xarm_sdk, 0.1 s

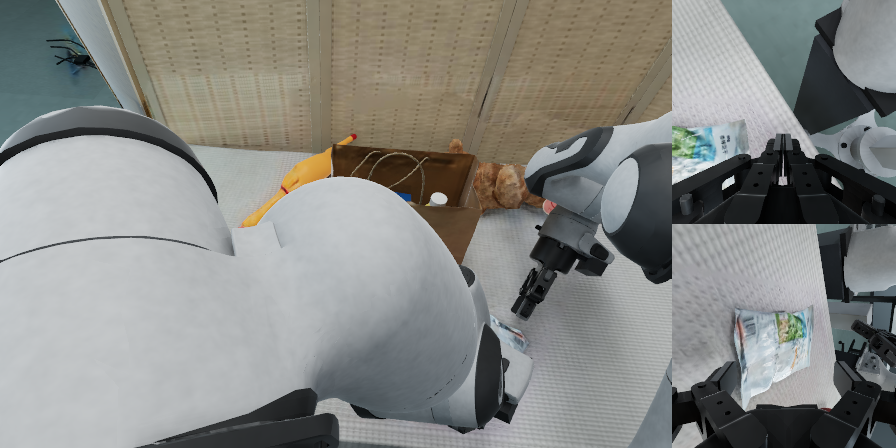R 404 -311 73, -68 40 -61, -54 29 79, 85. L 199 -199 81, -23 -36 -90, -85 52 0, 2. Camera 7 40 789, 63 3 -78, 9 -100 3
right.set_servo_cartesian([404.0, -310.8, 73.1, 127.6, 1.2, -119.4])
right.set_gripper_position(848)
left.set_servo_cartesian([198.8, -199.3, 81.3, 179.7, -25.4, -121.3])
left.set_gripper_position(16)

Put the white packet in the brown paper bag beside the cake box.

right.set_servo_cartesian([413.4, -317.0, 71.6, 125.5, 0.0, -119.1])
right.set_gripper_position(850)
left.set_servo_cartesian([207.6, -210.3, 63.5, 180.2, -25.1, -119.6])
left.set_gripper_position(0)
